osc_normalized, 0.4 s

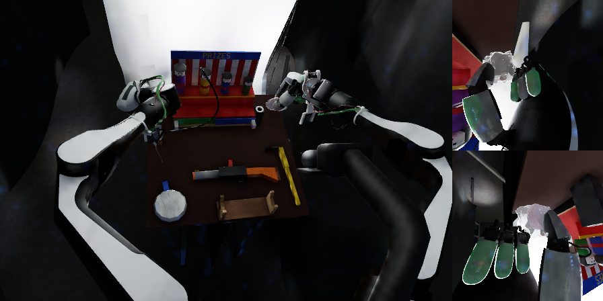R 611 -221 57, 24 83 -50, -90 38 20, 19, tips 46 94 67, 47 50 71, 21 76 6, 35 73 -11, 48 72 -25. L 607 184 60, 60 -51 -61, 46 85 -26, 25, tips 32 -95 72, 31 -44 75, 20 -73 13, 36 -71 1, 49 -73 -16. Camera -34 159 800, 52 -20 -83, -16 -98 13

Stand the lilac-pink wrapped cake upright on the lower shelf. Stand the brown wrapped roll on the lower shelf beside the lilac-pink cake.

[-0.028, -0.013, 0.041, -0.006, 0.007, -0.027, 1.00, 0.000, 0.000, 0.000, 0.000, 0.000, 0.000, 0.000, 0.000, 0.000, 0.000, 0.000, 0.000, 0.000, 0.000, 0.000, -0.003, 0.001, -0.006, -0.002, -0.006, -0.006, 1.00, 0.000, 0.000, 0.000, 0.000, 0.000, 0.000, 0.000, 0.000, 0.000, 0.000, 0.000, 0.000, 0.000, 0.000, 0.000]
